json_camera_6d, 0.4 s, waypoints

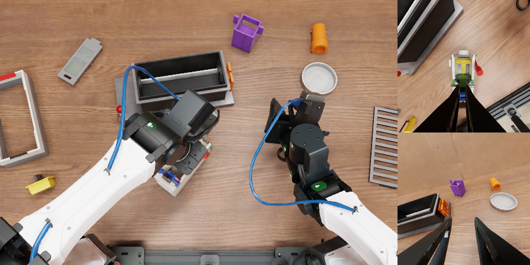R 189 -63 813, -10 -76 65, 96 9 25, 40. L -29 37 777, 15 11 98, 78 59 -18, 11. Camera 895, 1 -31 -95
{"right": {"position": [0.189, -0.063, 0.813], "rotation": [0.246, -0.648, -0.721, 0.964, 0.090, 0.249], "gripper": 0.040}, "left": {"position": [-0.029, 0.037, 0.777], "rotation": [0.602, -0.798, 0.000, 0.785, 0.592, -0.182], "gripper": 0.011}}

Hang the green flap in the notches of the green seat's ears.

{"right": {"position": [0.189, -0.063, 0.813], "rotation": [0.246, -0.648, -0.721, 0.964, 0.090, 0.248], "gripper": 0.039}, "left": {"position": [-0.031, 0.040, 0.790], "rotation": [0.596, -0.803, 0.008, 0.790, 0.585, -0.184], "gripper": 0.000}}
